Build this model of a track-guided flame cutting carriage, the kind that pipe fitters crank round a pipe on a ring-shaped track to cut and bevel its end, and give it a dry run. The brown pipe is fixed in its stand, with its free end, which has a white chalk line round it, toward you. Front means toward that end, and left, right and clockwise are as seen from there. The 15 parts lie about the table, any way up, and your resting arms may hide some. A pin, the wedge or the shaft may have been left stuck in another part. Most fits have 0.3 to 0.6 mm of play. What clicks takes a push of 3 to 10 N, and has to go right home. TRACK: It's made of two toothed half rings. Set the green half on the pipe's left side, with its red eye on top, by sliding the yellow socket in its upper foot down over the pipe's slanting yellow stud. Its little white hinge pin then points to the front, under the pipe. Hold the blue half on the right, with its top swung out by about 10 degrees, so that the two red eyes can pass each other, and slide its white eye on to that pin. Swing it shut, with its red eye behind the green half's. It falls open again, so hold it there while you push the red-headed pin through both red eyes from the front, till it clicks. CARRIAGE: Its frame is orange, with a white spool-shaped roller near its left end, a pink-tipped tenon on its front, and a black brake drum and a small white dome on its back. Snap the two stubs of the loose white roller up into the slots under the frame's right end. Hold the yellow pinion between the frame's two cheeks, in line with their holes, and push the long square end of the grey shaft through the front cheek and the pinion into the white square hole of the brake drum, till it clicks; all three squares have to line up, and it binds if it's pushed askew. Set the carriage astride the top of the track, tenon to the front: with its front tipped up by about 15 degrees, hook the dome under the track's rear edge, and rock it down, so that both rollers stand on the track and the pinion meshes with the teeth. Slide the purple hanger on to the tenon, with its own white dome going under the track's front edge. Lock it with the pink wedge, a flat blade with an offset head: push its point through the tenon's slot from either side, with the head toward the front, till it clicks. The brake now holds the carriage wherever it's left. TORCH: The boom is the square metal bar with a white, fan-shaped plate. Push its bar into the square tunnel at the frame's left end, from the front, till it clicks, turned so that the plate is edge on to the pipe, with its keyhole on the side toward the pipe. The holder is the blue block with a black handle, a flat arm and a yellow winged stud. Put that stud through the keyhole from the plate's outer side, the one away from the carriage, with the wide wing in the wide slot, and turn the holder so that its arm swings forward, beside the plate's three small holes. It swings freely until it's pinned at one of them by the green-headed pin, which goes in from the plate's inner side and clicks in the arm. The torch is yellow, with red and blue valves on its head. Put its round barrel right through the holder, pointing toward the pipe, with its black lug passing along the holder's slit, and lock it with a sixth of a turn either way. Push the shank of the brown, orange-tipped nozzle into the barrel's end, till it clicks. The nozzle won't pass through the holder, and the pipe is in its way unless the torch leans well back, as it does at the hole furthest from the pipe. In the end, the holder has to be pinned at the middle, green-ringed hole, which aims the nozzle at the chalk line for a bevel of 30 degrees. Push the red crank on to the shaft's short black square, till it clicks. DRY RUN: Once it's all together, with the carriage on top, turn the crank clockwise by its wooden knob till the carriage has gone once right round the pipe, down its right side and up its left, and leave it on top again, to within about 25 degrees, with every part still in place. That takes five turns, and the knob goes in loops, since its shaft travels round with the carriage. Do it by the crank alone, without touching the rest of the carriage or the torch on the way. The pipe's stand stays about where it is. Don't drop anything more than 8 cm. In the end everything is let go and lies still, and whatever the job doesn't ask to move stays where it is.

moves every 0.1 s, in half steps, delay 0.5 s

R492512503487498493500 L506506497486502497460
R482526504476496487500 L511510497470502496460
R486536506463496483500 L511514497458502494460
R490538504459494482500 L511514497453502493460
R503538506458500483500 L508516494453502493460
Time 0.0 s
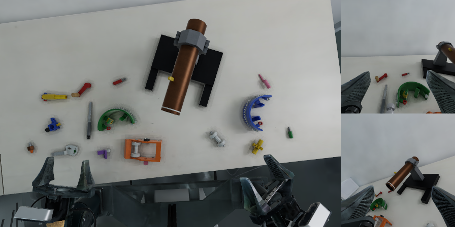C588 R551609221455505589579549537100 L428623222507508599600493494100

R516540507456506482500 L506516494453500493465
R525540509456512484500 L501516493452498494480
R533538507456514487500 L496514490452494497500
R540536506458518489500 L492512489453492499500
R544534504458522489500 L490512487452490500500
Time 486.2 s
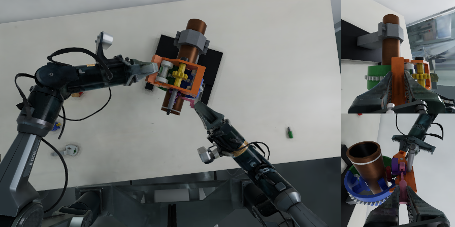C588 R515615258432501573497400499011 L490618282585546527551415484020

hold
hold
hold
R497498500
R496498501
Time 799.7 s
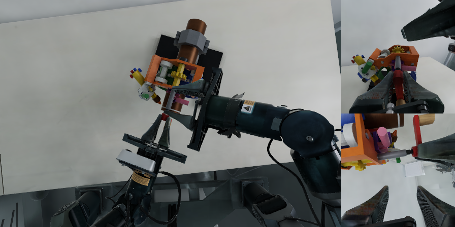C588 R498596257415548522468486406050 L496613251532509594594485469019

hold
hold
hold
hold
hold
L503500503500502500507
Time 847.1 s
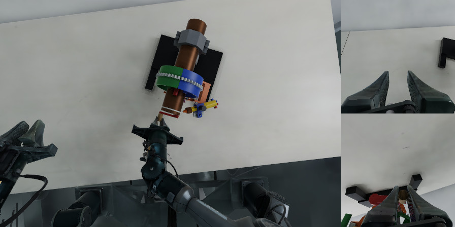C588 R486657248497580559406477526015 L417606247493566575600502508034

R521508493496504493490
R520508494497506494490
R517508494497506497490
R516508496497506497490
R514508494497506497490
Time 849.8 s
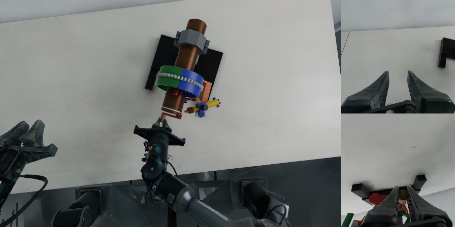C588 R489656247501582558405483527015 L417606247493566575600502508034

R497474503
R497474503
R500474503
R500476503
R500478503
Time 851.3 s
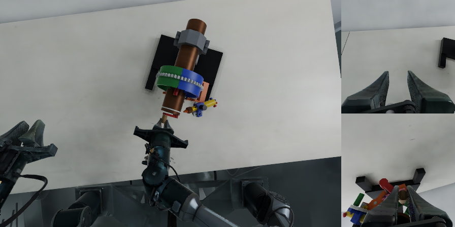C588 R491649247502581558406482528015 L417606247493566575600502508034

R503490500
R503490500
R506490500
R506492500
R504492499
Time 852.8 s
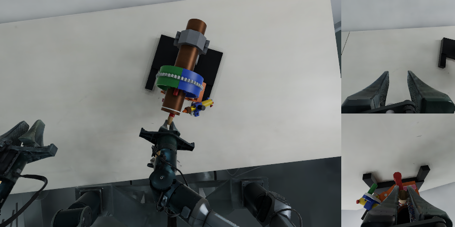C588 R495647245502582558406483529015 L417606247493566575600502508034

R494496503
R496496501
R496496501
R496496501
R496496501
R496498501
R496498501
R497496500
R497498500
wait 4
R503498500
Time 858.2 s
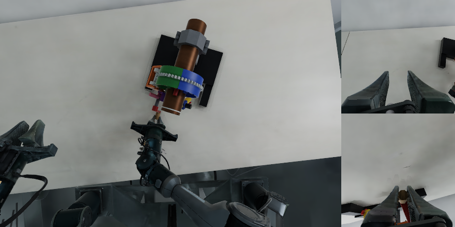C588 R482670250500581559407479529015 L417606247493566575600502508034

R450462513506496517490
R455460511506496514490
R458456511506498514490
R466454511506498514490
R472452508506498511490
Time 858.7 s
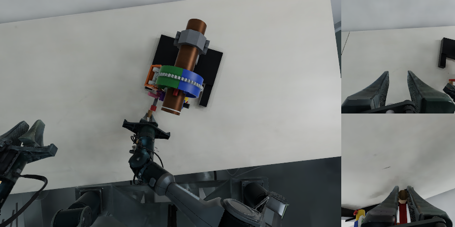C588 R475667252495580560408472529015 L417606247493566575600502508034

R476450507504498510490
R477444508504498510490
R484446507504498507490
R492450506
R497456503
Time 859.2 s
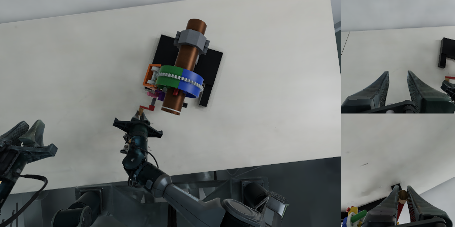C588 R468661254487577562411463528015 L417606247493566575600502508034

R501458504
R504462504
R506464503501502499490
R508468503
R510470501
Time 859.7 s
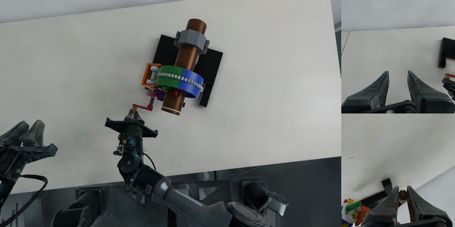C588 R464652255482575563413457526015 L417606247493566575600502508034

R510478501
R507486501
R506492503
R506494503
R506494503
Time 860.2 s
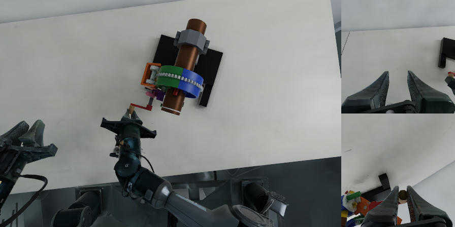C588 R463646255481575564413457525015 L417606247493566575600502508034

R506494503
R506496503
R504498501
R504498501
R504500501
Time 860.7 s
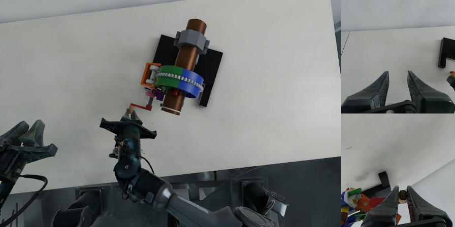C588 R463644255481575564413457525015 L417606247493566575600502508034

R504500501
R504502501
R504502501
hold
R503502500
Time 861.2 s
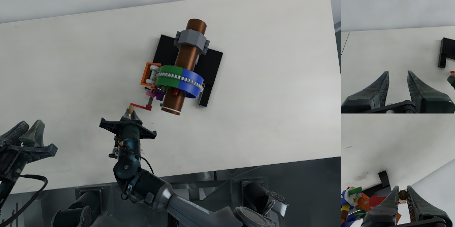C588 R464644255481575564413457525015 L417606247493566575600502508034

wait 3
R503496500
R506492500
R506486500
R507484499
R508486500
R507486499
R507488499
R510490499
R510490499
R510492499
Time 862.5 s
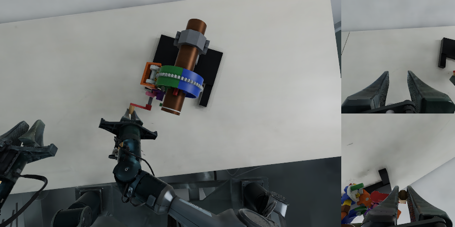C588 R464641255482575564413457525015 L417606247493566575600502508034

R510494499
R510496499
R511496497
R511496497
R511496497
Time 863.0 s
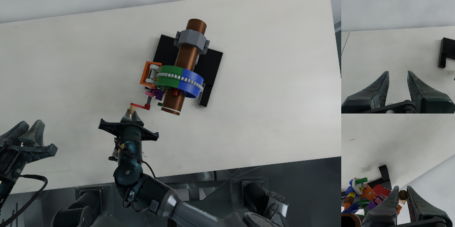C588 R466638254482574564413457525015 L417606247493566575600502508034

R511496497
R511498497
R511498497
R513498499
R514500497
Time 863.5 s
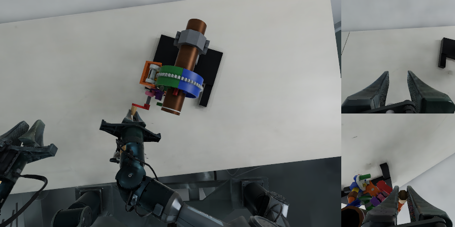C588 R468635254482574564414457525015 L417606247493566575600502508034

R514500497
R514500497
R513502499
R511502497
R511504497
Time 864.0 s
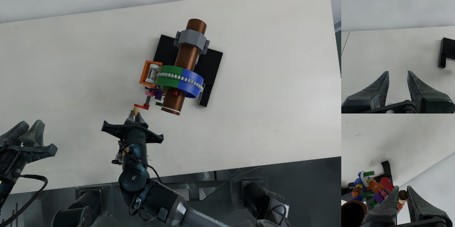C588 R470633253482574564413457525015 L417606247493566575600502508034

R513504499
R513504499
R511504497
R511506497
R511506497
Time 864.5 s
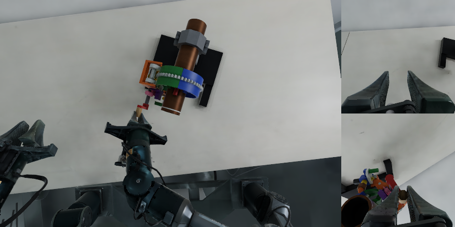C588 R472631252482574564413457525015 L417606247493566575600502508034

R510508499
R510508499
R507508499
R503508500
R501508501
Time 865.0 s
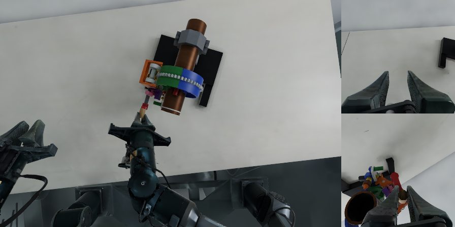C588 R475630251482575564413458525015 L417606247493566575600502508034

R501508501
R501508501
R499508501
R499508501
R499508501
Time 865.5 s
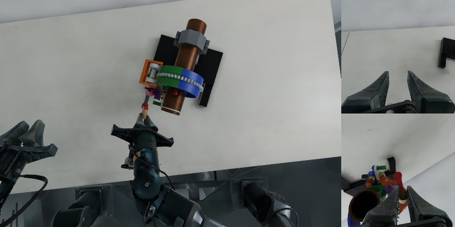C588 R477630251482575564413458525015 L417606247493566575600502508034

R501508501
R500508500
R500506500
R500506500
R500506500
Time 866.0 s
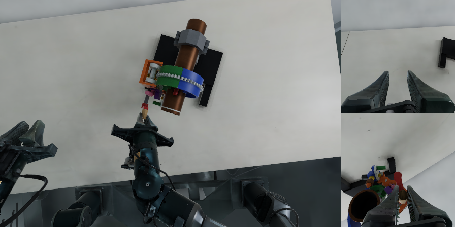C588 R477630251481574564413457525015 L417606247493566575600502508034

R500506500
R500504500
R500504500
R500504500
R500504500
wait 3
R504502499
R508502497
R511504497
R514504494
R517504494
R518504493
R520506494
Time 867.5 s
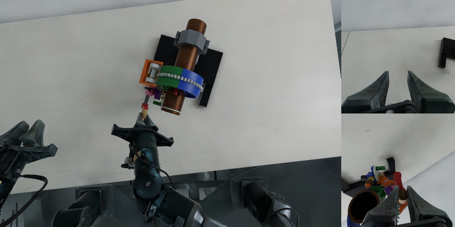C588 R476630251481574564414456525015 L417606247493566575600502508034

R520506494
R520508494
R520510494
R520510494
R521512493
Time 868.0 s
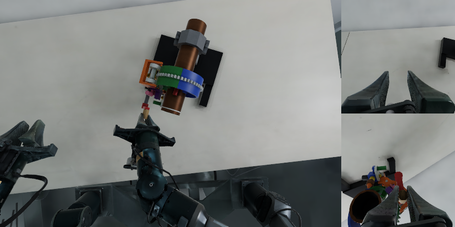C588 R477631251480574564413456523015 L417606247493566575600502508034

R521514493
R521514493
R520516494
R520518494
R520518494
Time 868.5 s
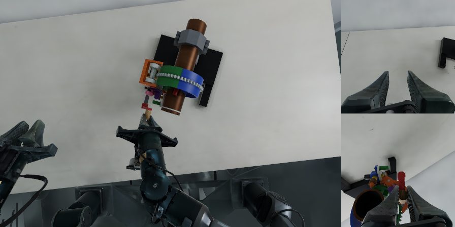C588 R479631250479573565413455523015 L417606247493566575600502508034

R521520493
R521522493497504497490
R520524494497504497490
R517524494496504499490
R516524496496504499490
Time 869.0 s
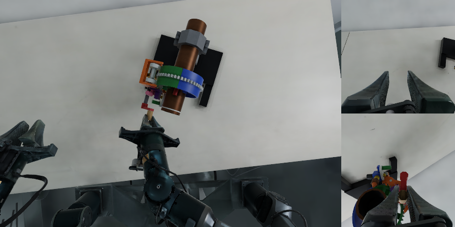C588 R480631250479573565414455522015 L417606247493566575600502508034

R514524494496504499490
R513526496496504499490
R513528496496504499490
R513530496496504499490
R511532494494504497490
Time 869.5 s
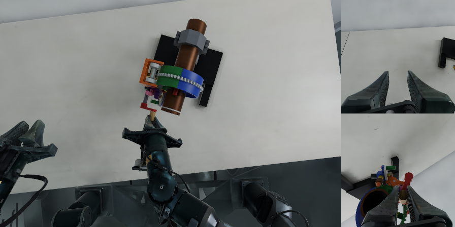C588 R482632250479573565414455522015 L417606247493566575600502508034

R510532496494504497490
R507532496
R506536497
R503540497
R501542499
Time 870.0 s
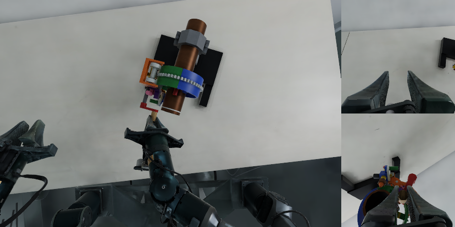C588 R483633249479572566414455522015 L417606247493566575600502508034

R499546499
R496548499
R489548500
R483544503
R477538506
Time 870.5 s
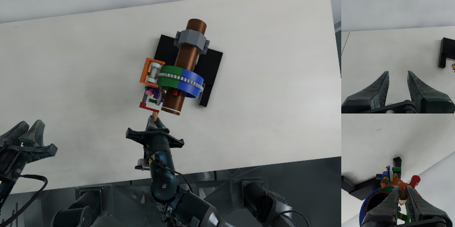C588 R484635249479572566414454523015 L417606247493566575600502508034

R473528507
R467520507
R465516507499500507490
R462512507499500507490
R460508508499500507490
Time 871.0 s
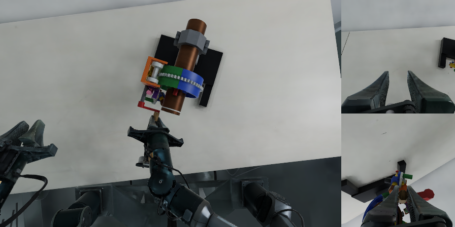C588 R484641249483574565413458525015 L417606247493566575600502508034

R456502510499500507490
R455498508499500507490
R455492508500498506490
R452488511501496507490
R452482511503496508490
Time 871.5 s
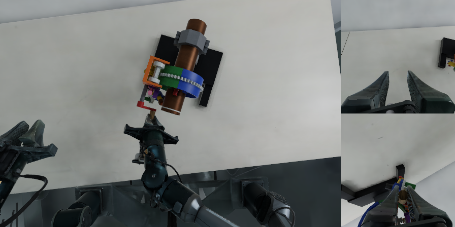C588 R480645251483575565412459525015 L417606247493566575600502508034

R449478511503494508490
R449470511504494510490
R450466510504494510490
R450458510506492514490
R449450511507492516490
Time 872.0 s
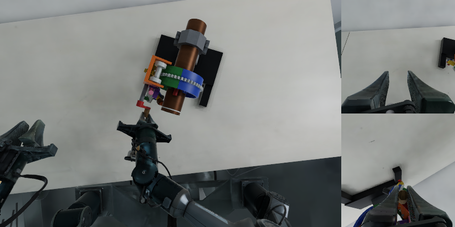C588 R476646252485575564413459528015 L417606247493566575600502508034

R448444510508490517490
R448436510510490518490
R449426508510488518490
R450418507511488520490
R458424506511488517490
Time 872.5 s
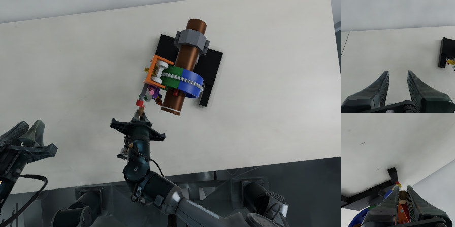C588 R471644254485575564415457530015 L417606247493566575600502508034

R463434503511488514490
R466440503511490514490
R467440501510490513490
R467440501510490513490
R467440501510488513490
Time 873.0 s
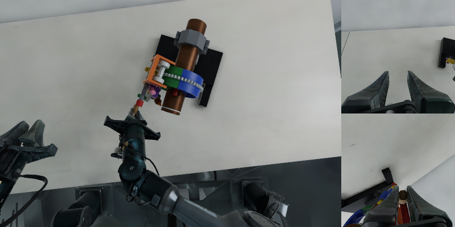C588 R467641255482574564417453531015 L417606247493566575600502508034

R473450501508490511490
R480462500508492508490
R487478499504494504490
R493492496
R497500494
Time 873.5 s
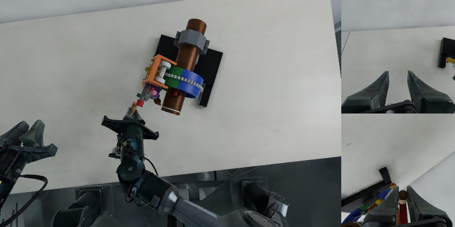C588 R466640256481574565418452530015 L417606247493566575600502508034

R499504496
R499504496
R499504496
R499504496
R500504497
